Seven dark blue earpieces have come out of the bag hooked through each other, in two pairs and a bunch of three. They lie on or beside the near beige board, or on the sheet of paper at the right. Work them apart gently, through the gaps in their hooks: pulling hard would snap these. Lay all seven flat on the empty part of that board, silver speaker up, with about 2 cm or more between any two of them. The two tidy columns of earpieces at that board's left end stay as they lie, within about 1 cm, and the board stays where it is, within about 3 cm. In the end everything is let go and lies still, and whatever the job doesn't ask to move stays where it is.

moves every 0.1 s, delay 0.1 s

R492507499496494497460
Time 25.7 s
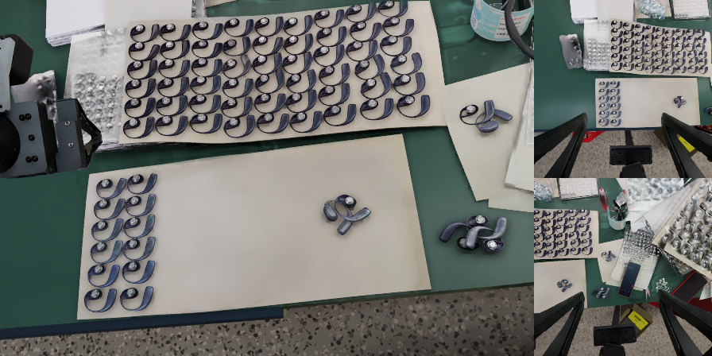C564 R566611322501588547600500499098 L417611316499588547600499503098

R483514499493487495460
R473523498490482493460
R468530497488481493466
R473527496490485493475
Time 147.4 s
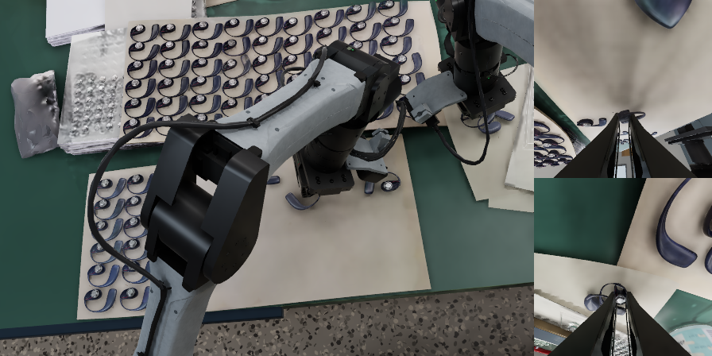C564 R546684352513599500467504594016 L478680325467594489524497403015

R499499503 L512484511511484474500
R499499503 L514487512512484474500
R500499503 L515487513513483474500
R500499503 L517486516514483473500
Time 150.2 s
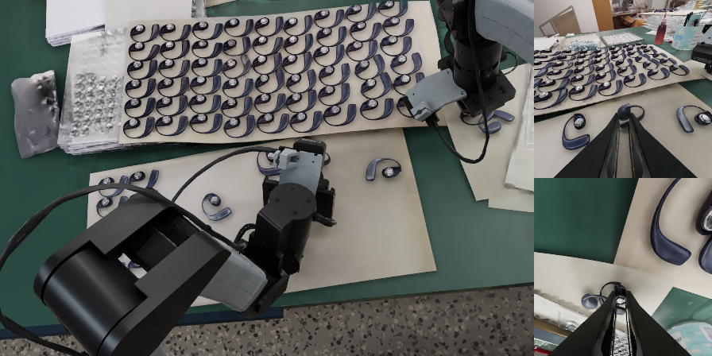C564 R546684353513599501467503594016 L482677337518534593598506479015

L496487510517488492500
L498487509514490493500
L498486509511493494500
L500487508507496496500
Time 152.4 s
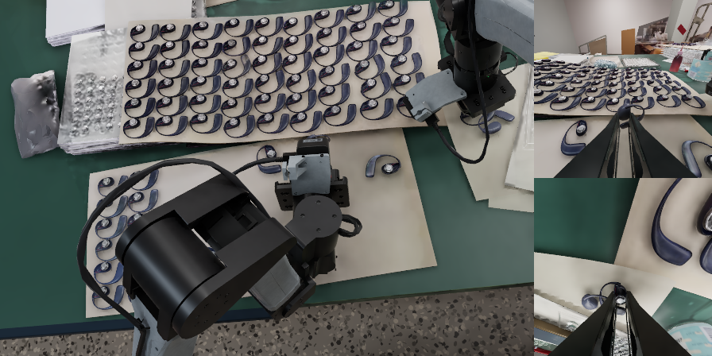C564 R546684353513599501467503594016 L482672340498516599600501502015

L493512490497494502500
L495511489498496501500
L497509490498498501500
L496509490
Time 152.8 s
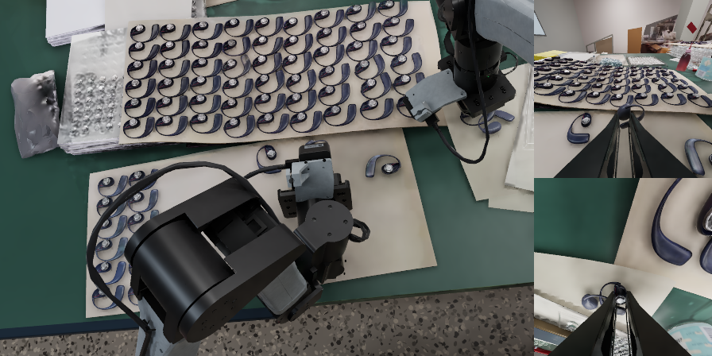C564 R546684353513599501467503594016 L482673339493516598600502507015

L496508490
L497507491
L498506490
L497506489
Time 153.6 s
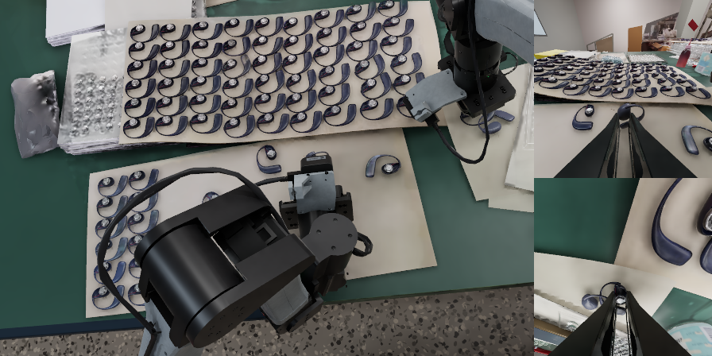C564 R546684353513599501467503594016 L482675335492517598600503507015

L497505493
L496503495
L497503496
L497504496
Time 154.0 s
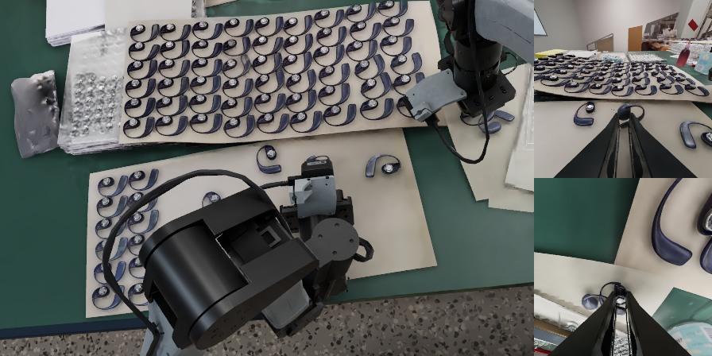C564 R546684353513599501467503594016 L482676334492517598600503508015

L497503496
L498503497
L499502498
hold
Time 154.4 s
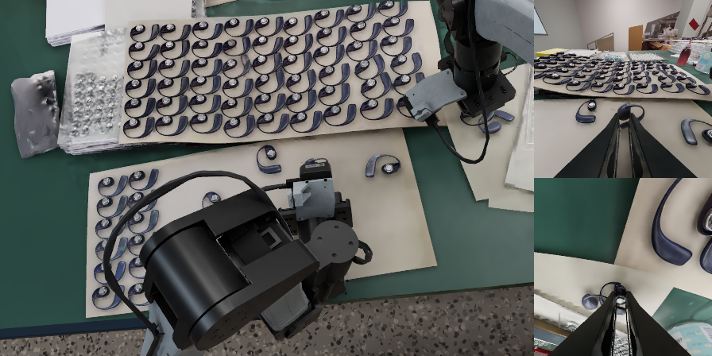C564 R546684353513599501467503594016 L481676333492518598600502508015

hold
L500503498
L500504497
L500505495499499501500
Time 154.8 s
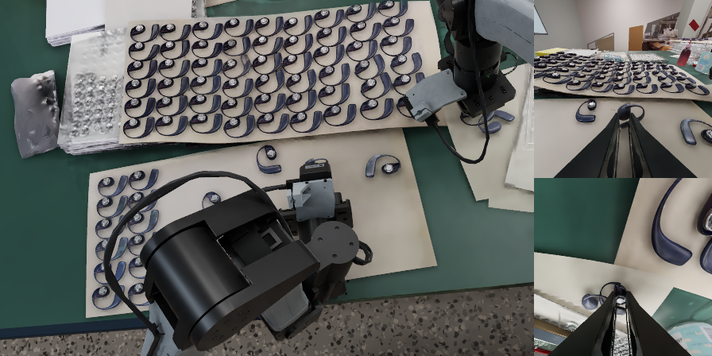C564 R546684353513599501467503594016 L481677332492518598600502508015

L500505493
L500506492498498501500
L499506491498498501500
L498506493497498502500
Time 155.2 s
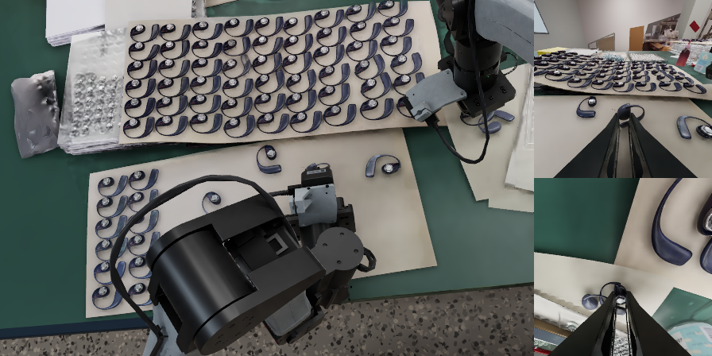C564 R546684353513599501467503594016 L482677331491517598600500509015

L498507493497498502500
L499507492497498503500
L499507492496499504500
L498506495497500504500
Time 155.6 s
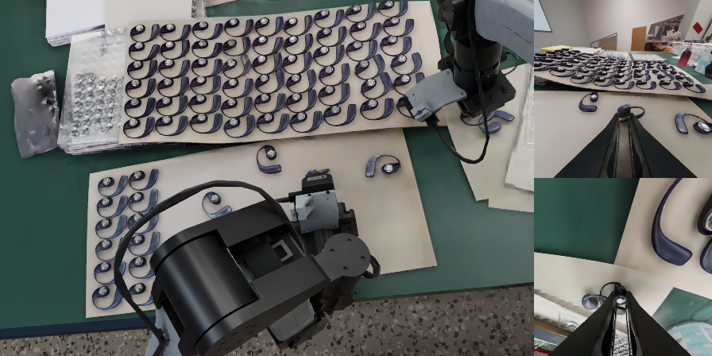C564 R546684353513599501467503594015 L482677328489517598599499512015

L498504497497500503500
L498502499498500503500
L498502500498500502500
hold
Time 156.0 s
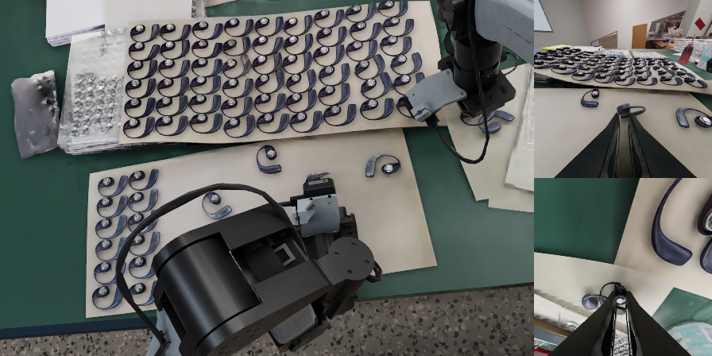C564 R546684353513599501467503594015 L481679327488519598599501512014

hold
hold
L501497501
L502496501
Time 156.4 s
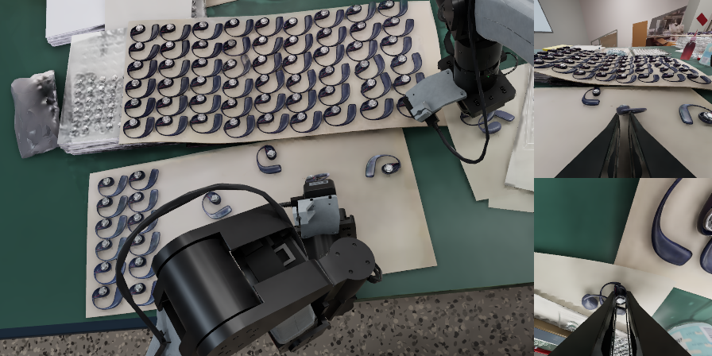C564 R546684353513599501467503594015 L481680327488520597599503512014

L502496501
L502497500
hold
hold
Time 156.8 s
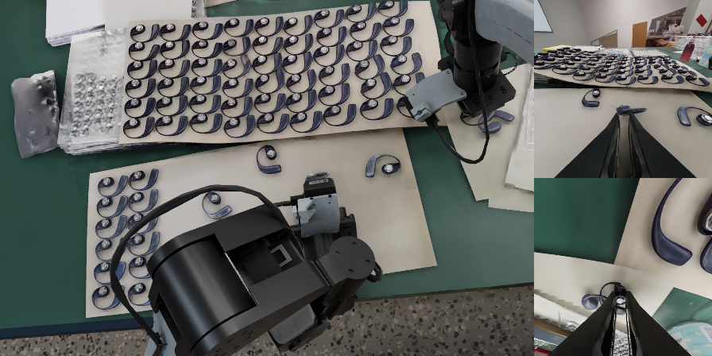C564 R546684353513599501467503594015 L481679327488520597599503512014

hold
hold
L499503496492500499514
L498506492484500498510
L497508488478500498500
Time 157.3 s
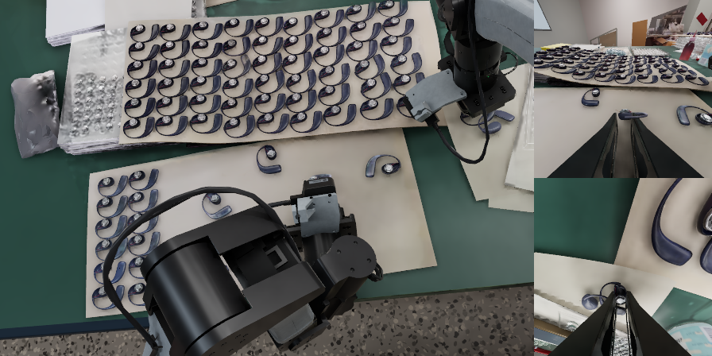C564 R546684353513599501467503594015 L482677327489524596599500511026

L495516484473500500500
L494524479469500502500
L493525474468500503500
L493520470468500503500
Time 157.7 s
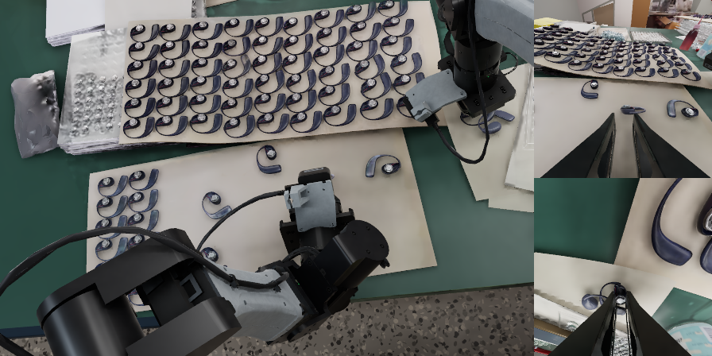C564 R546684353513599501467503594015 L482677323492543590599497510025

L493516467468500502500
L492506466468500502500
L490497466468500502500
L486483471468500502500
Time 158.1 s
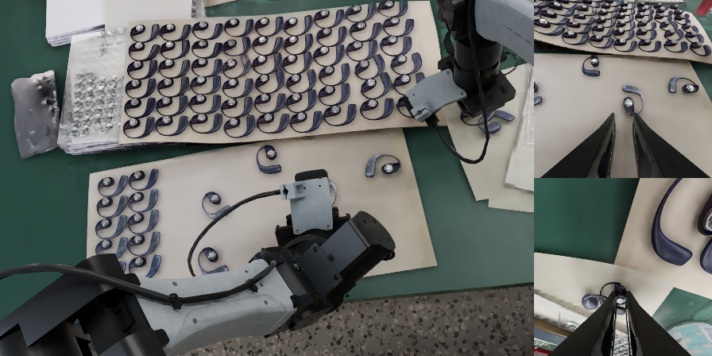C564 R546684353513599501467503594015 L482679315494567574600498510025

L481475476468499502500
L480483482476499503500
L484496484484500505500
L488508485489501506500
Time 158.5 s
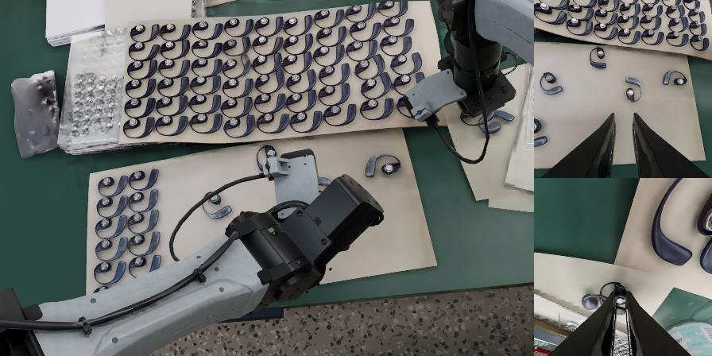C564 R546684353513599501467503594015 L480670311496582557599497511025

L492507491493501505500
L496504497496500504500
L497502499498500503500
L498501501
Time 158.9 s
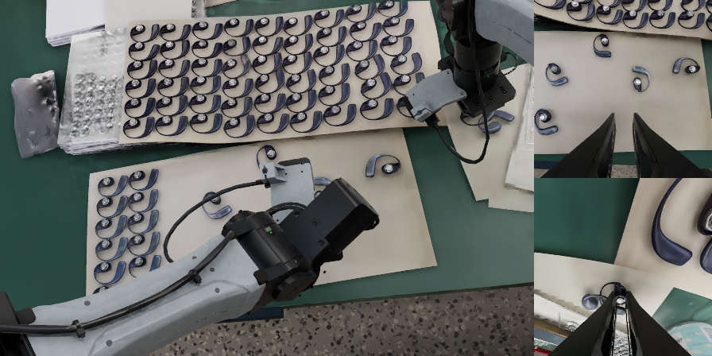C564 R546684353513599501467503594015 L478671308494586551599501510025

L500500503
L501500503
L501500503
hold
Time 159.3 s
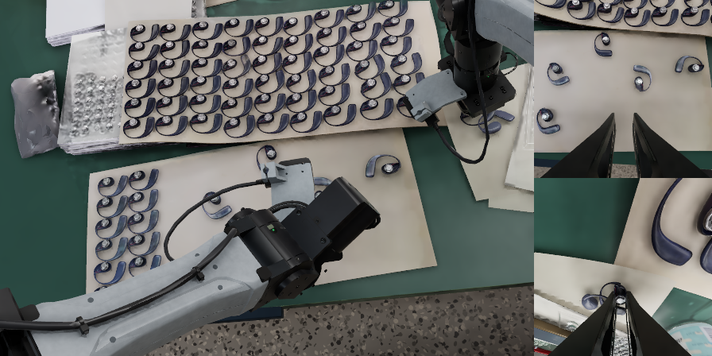C564 R546684353513599501467503594015 L478672308493586550599502510025

hold
hold
R499495500500501506500 L500491501
R498490499500502512500 L500483501500501500500
R496487499499503518500 L487480501499509500500
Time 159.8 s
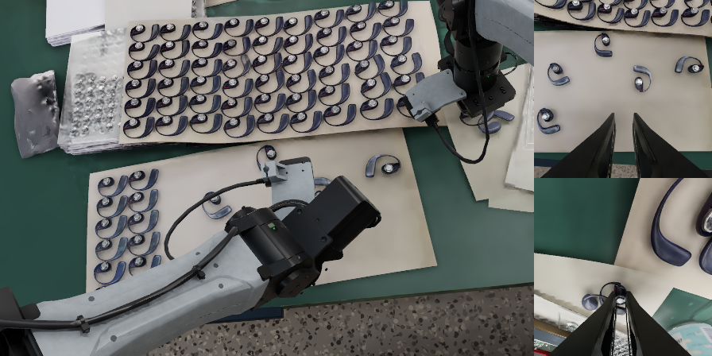C564 R546684353511599501468503595015 L478671308493586550599502510025

R495483498499503521500 L473480500497517500500
R493480497500503522500 L461484498496522500500
R491478496500502522500 L458491493495527501500
R490479495501501517500 L472500490495524502500
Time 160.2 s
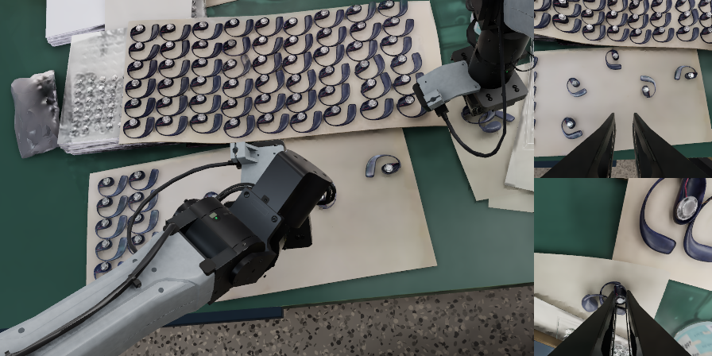C564 R547683353494600500473499596015 L469663311499586551600500502025

R488477493501502517500 L475502489495527502500
R486476492502503517500 L474501490496529500500
R488477493503502515500 L478501491497524499500
R488475495504503515500 L477498491498526499500
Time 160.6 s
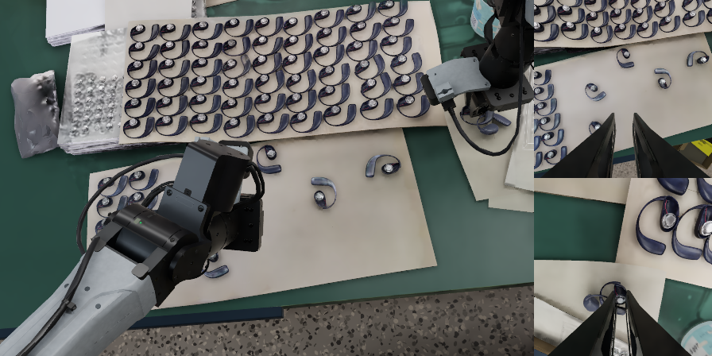C564 R545681351478598498478497597015 L453661312506588547599502484025

R489474496505505517500 L479498491498530498500
R490476499506504514500 L482499492498525498500
R489475500507505515500 L481497492500527497500
R488474502508506517500 L483493492502531496500
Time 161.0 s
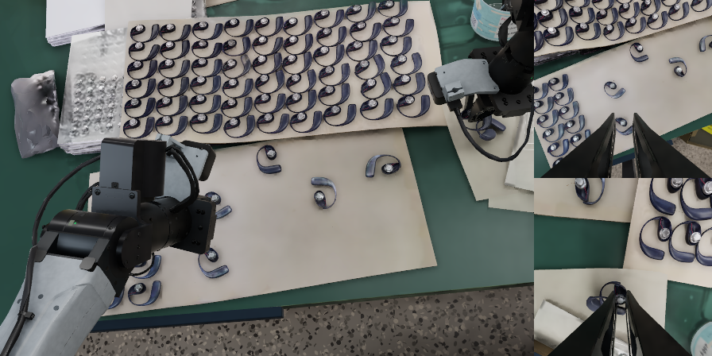C564 R543678348467594500483494598015 L444661311514590542594501465025

R489475502507505515500 L485491495503526495500
R490474503508506515500 L485488498505528495500
R488474503509506516500 L487489499505531494500
R489475502508505514500 L488491499505526494500
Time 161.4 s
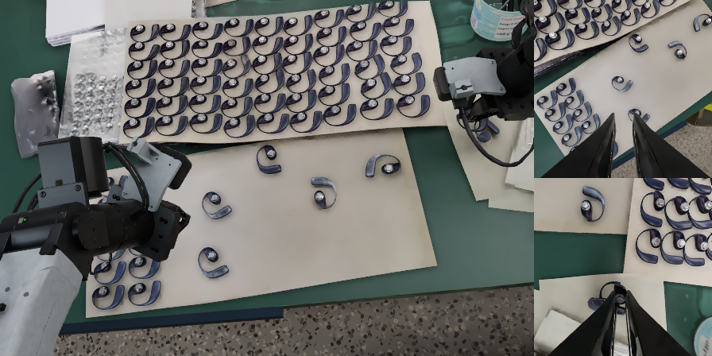C564 R542676347457590503488491599015 L434660310522589539587500451025

R489474503509506515500 L490490498506526494500
R490474505509506514500 L495490497507527494500
R490475503509506514500 L494489499507524493500
R492476506508504512500 L500491499507520494500
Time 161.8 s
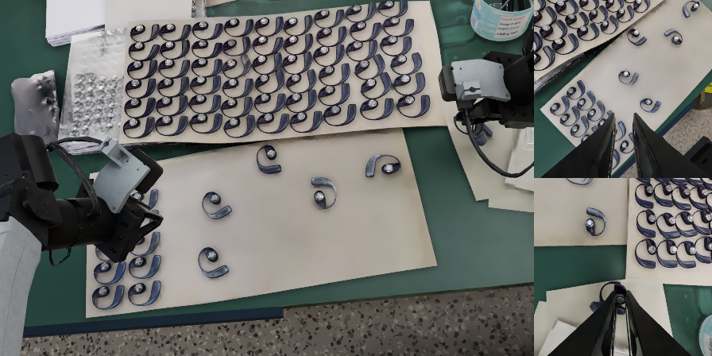C564 R540674345448585508495487599015 L426658311531588536577499436025

R491476505509504512500 L504492498507520493500
R491477505509504512500 L505492498507519493500
R492477503509504512500 L503492499506517492500
R492476505509504512500 L504492500506516492500
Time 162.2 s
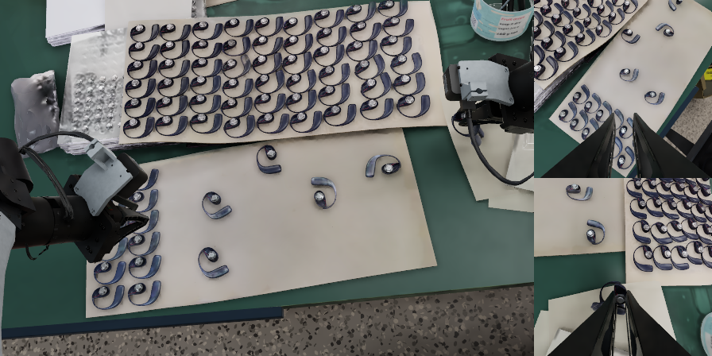C564 R539673344441580513501485599015 L422657311538586533566500425025

R494477506508503509500 L508492499506512493500
R493477505509504510500 L510493499505508493500
R492476504509505512500 L512493498504505494500
R492475502510505514500 L512494499503503494500
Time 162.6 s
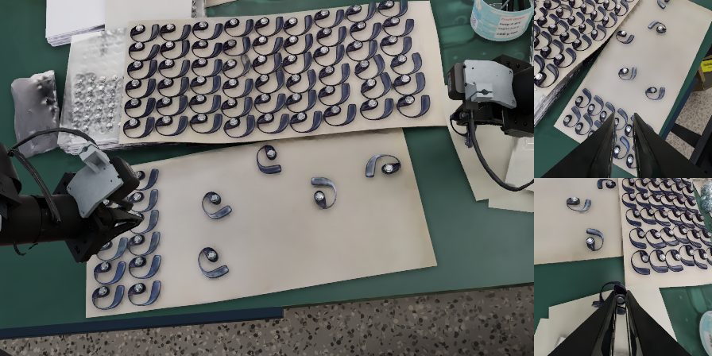C564 R537671343436575518506482598015 L421657310542585531558502418025

R493475505510504511500 L511494500502502494500
R494477507509502508500 L511494500502502494500
R495478508508501506500 L509494500502501495500
R496481507507501505500 L507496500502501496500
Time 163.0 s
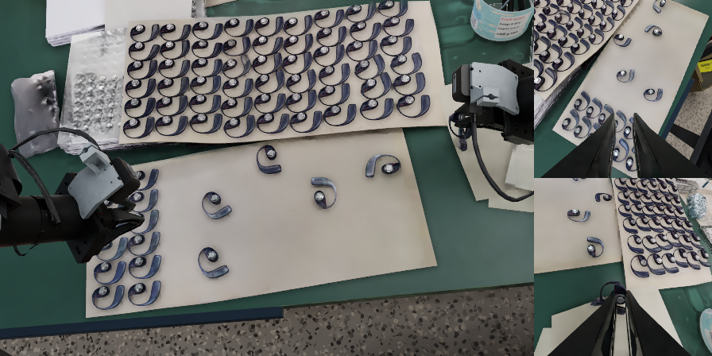C564 R537670342432570522511480597015 L422656310545584532557501418025

R497482506506500504500 L504497500
R497482505506500504500 L503498500
R498484505505500503500
R499489504504500502500
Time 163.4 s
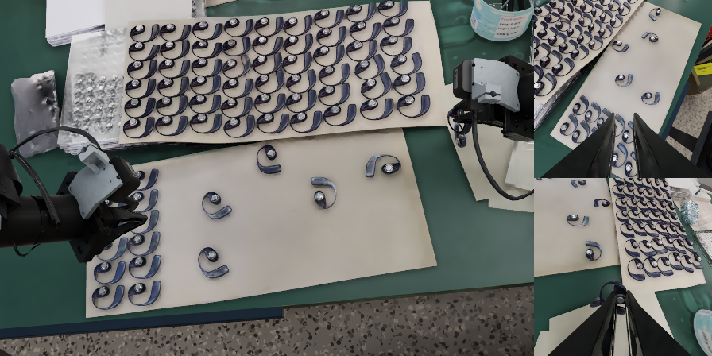C564 R536667343430568524511477597015 L423655310548582532556500417025

R499495503
R500499502
hold
hold
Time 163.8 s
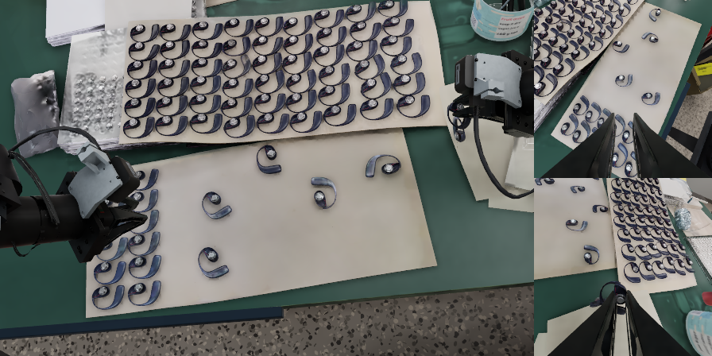C564 R536665344429566526512475596015 L423655311548582533556501417025

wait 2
R498500495
R496500489500502500500
R491500478499503500500
R488500469499504500500
R484500464499505500500
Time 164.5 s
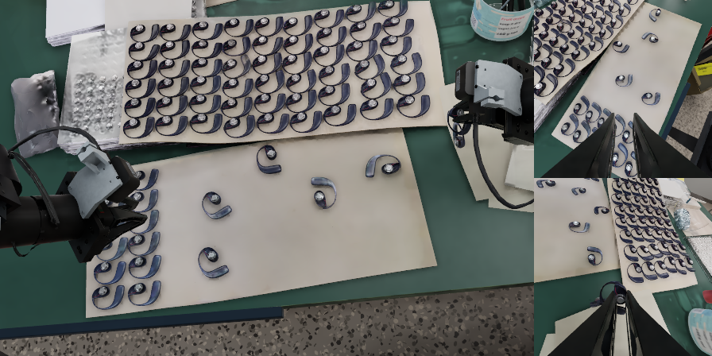C564 R535664340430565528514475596015 L423655311548582533556501417025

R481501462499505500500
R486503471499505499500
R486505473498506499500
R485506472498507498500
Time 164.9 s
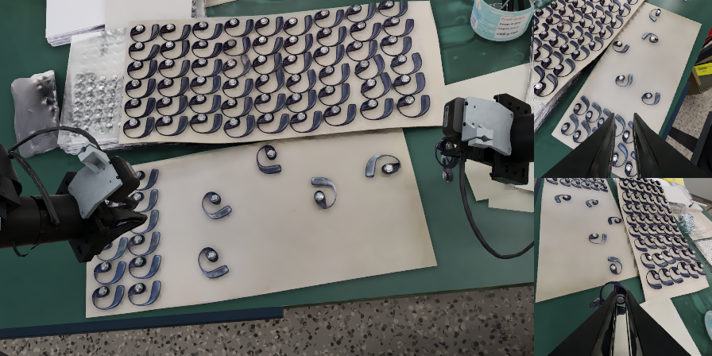C564 R528663327429564530519476595015 L423655311548582533556501417025

R486507474498506498500
R480505478498506498500
R476506482498507499500
R478509484497506499500
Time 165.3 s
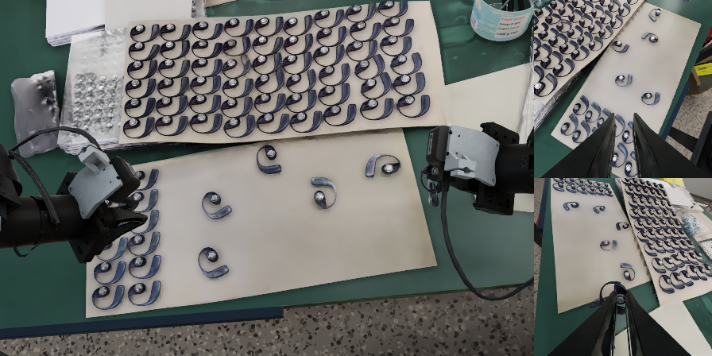C564 R520663317429564531521477595015 L423655310548582533556500417025

R477508484497508499500
R476506487498509499500
R478506488499508499500
R476506492499509499500
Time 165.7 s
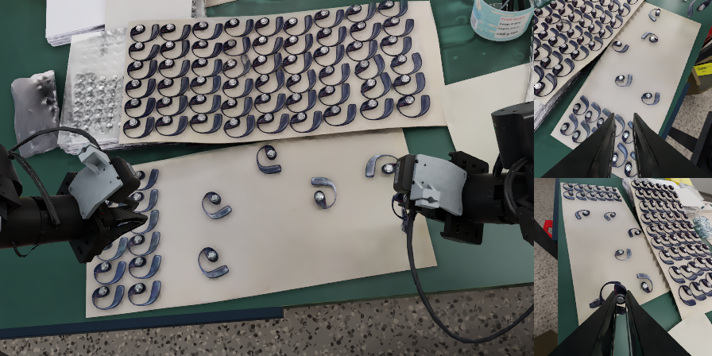C564 R512664309429564530522480596015 L423655310548582533556500417025

R472506496499510499500
R475506498500509499500
R475506505501510500500
R475507512502511500500
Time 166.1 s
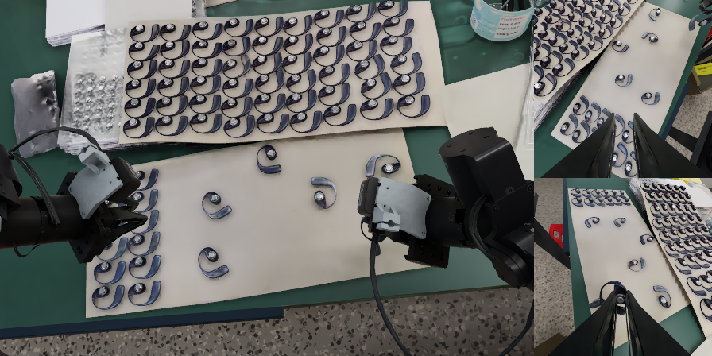C564 R502665304429565529523483596015 L423655310548582533556500417025

R472508513502509500500
R475507513502509500500
R479501516504509501500
R481496517505508502500
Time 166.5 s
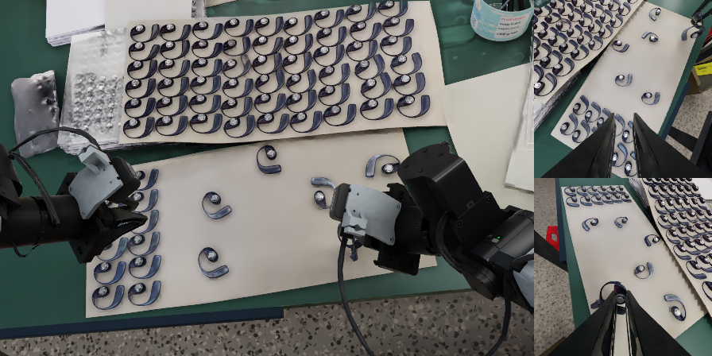C564 R494669303432567529527486595015 L423655310547582533556500417025

R482494517506506502500
R485493516506506502500
R486494514506505502500
R487495512505504502500
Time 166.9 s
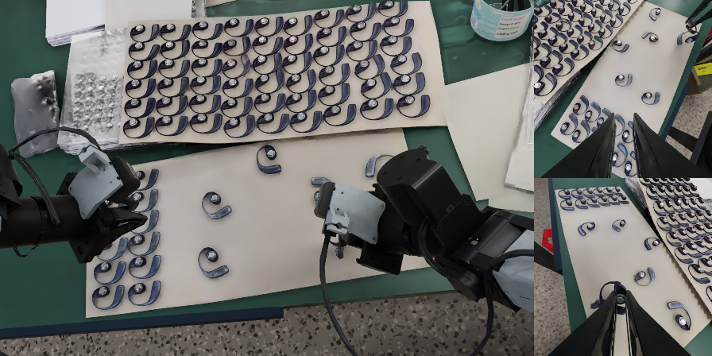C564 R490669304432566531530486594015 L423655310547582533556500417025

R487496512505504502500
R486495512505504502500
R489495512505504501500
R491494512505503501500
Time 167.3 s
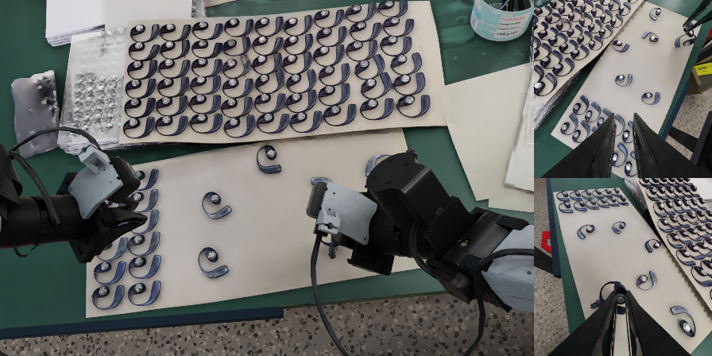C564 R488670305432566532531487594015 L423655310547582533556501417025

R494494511505503501500
R495495510505503501500
R495496510505503501500
R495496509505502501500
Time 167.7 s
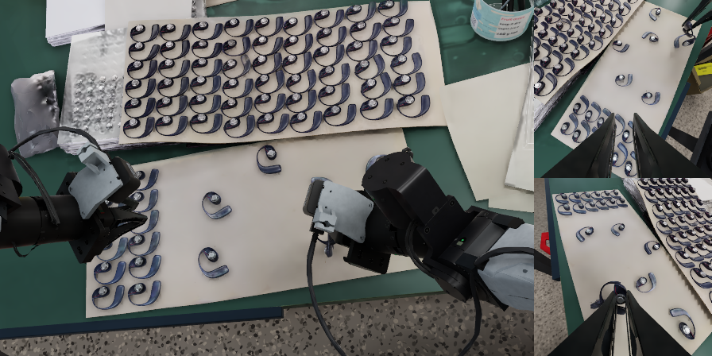C564 R487669305432565533532486594015 L423655310547582533556501417025

R496496508504502500500
R497496506503501500500
R498497504
hold
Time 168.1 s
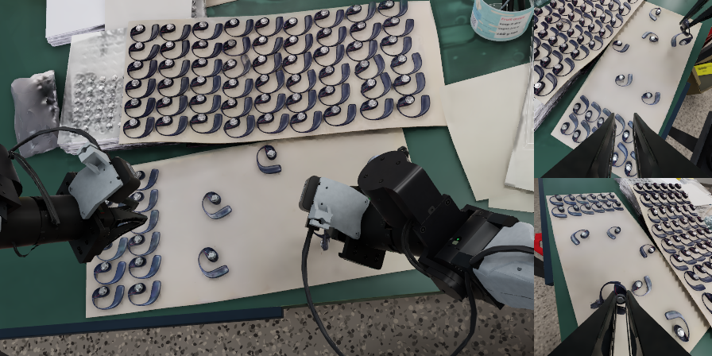C564 R486668308432564536534483593015 L423655310547582533556501417025

R501502499
R501502499
R501502499
R501502499
R501501498
R501501498
R501501499
hold
R501501498
hold
R501501499
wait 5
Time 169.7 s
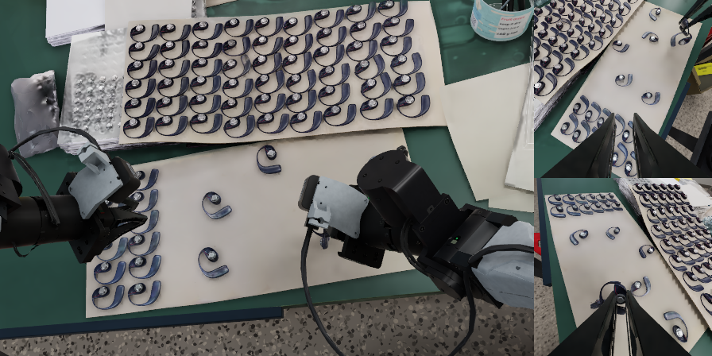C564 R486668308433564536533483593015 L423655310547582533556501417025

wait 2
R503499498
R505499497499500501500
R506498496
R507500494498501502500
R508504493496502501500
R508506492495502501500
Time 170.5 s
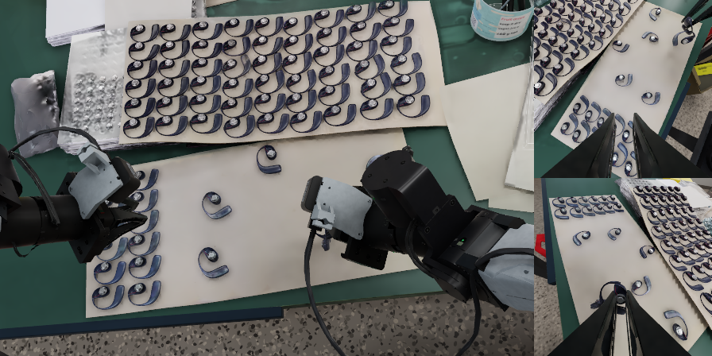C564 R486667307432564536533484593015 L423655310547582533556501417025

R508506492494503502500
R508505492493503502500
R508505492493504503500
R508504492493504503500
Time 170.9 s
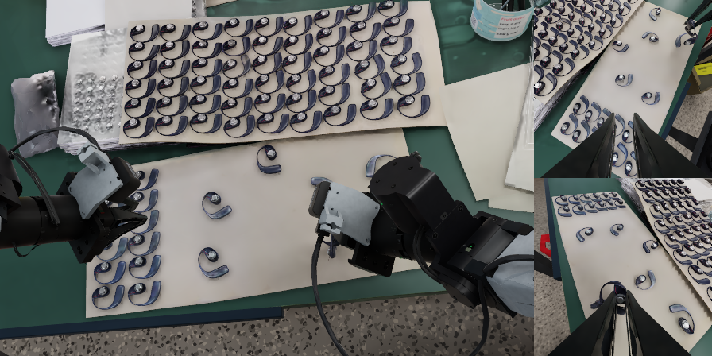C564 R489669304431564534535488593015 L423655310547582533556501417025

R508505491492504503500
R508504492492504503500
R507504493493503503500
R507505493493503503500
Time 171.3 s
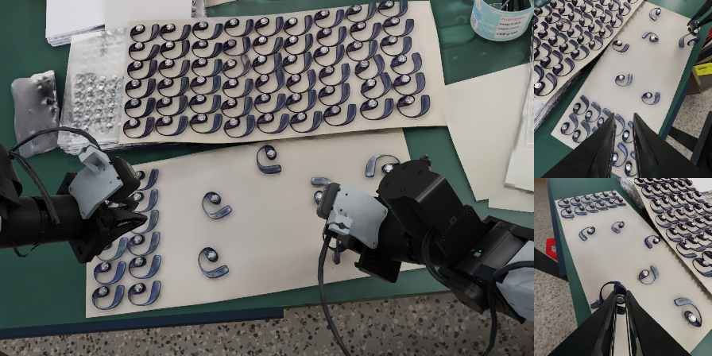C564 R490670302431564532537494593015 L423655310547582533556501417025

R507506492493504503500
R507505491493504503500
R507504492493504504500
R506503494494503503500
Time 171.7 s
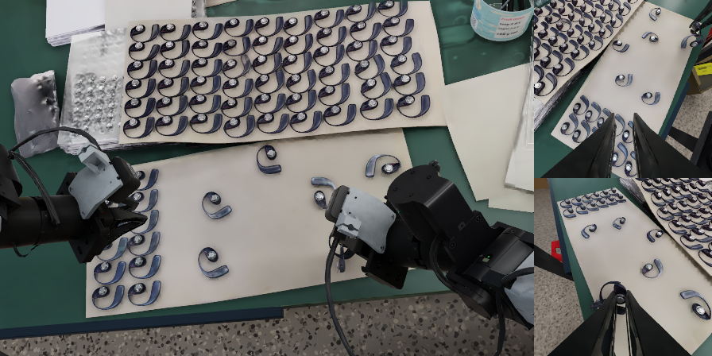C564 R492671300430565530539499592015 L423655310547582533556501417025

R506504494494503503500
R505504492494503503500
R506505491494503502500
R506505492493502502500
